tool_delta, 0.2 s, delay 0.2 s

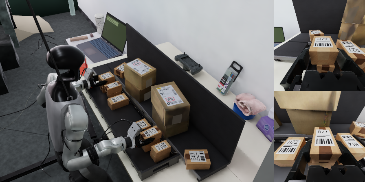R 49 914 789, 87 14 48, 48 -1 -88, 48. L -208 913 1220, 85 8 52, 53 -1 -85, 60. Camera 994, -1 64 77, 100 1 0

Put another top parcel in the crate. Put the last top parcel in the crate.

R497494496501499501489 L497503496499498500490
